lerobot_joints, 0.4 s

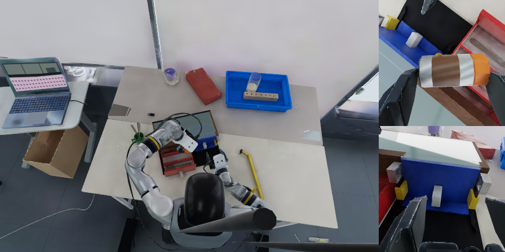R joints -15 -43 42 -28 36 15 -33, 311 -57 82, 92 34 -21, 37 -92 11, 56. L joints -95 57 -84 11 -28 -3 -71, 307 63 137, -1 -40 -92, -79 57 -24, 62. Camera -101 41 1093, 48 2 -88, 7 -100 1
{"right_j1.pos": -15.1, "right_j2.pos": -42.7, "right_j3.pos": 42.3, "right_j4.pos": -27.8, "right_j5.pos": 35.7, "right_j6.pos": 15.1, "right_j7.pos": -32.5, "right_grip.pos": 68, "left_j1.pos": -94.7, "left_j2.pos": 57.4, "left_j3.pos": -83.6, "left_j4.pos": 11.4, "left_j5.pos": -27.5, "left_j6.pos": -3.1, "left_j7.pos": -71.0, "left_grip.pos": 76}

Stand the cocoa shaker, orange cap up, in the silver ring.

{"right_j1.pos": -7.9, "right_j2.pos": -46.9, "right_j3.pos": 45.6, "right_j4.pos": -27.9, "right_j5.pos": 15.8, "right_j6.pos": -6.7, "right_j7.pos": -29.2, "right_grip.pos": 68, "left_j1.pos": -95.9, "left_j2.pos": 58.9, "left_j3.pos": -79.4, "left_j4.pos": 7.9, "left_j5.pos": -41.9, "left_j6.pos": 15.0, "left_j7.pos": -66.5, "left_grip.pos": 27}
